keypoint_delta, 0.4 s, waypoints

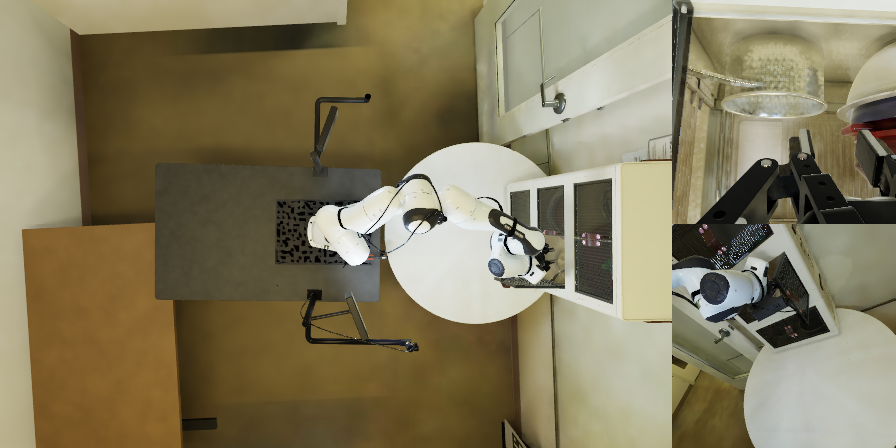R 844 1600 -157, 85 52 7, -8 0 100, 37. Camera 2016, -1 100 -2, 100 1 0

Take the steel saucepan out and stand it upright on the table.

R614572511508483502510484493
